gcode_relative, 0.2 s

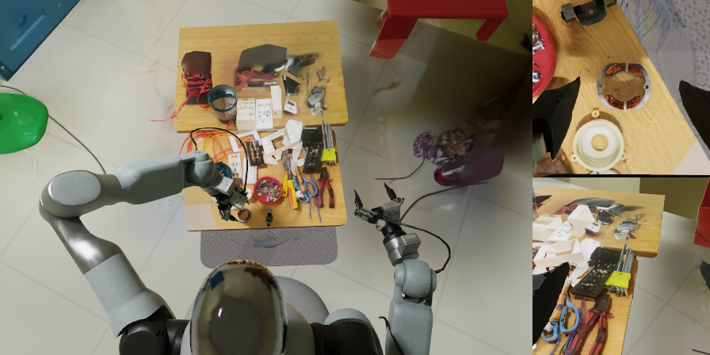R 417 -341 271, 93 24 -28, 25 -97 1, 92. L 381 62 81, -20 -37 -91, -88 47 0, 73. Camera 74 -40 1285, 34 2 -94, 2 -100 -1

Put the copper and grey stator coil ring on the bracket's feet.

T2 G91 G1 X0.2 Y2.0 Z-0.1 A0.0 B0.0 C-0.1 S74.1
